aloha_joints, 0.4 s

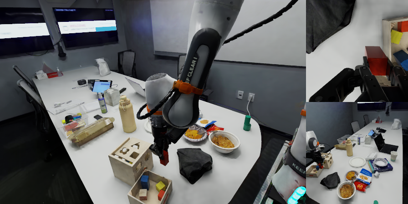R joints 11 16 12 -146 -12 162 22, 404 191 139, -1 0 -100, -19 98 0, 29. Camera 42 499 615, 71 -56 -43, -65 -76 -10
[0.187, 0.279, 0.217, -2.555, -0.208, 2.825, 0.382, 0.33]

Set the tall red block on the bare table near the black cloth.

[0.093, 0.338, 0.169, -2.471, -0.199, 2.812, 0.265, 0.00]
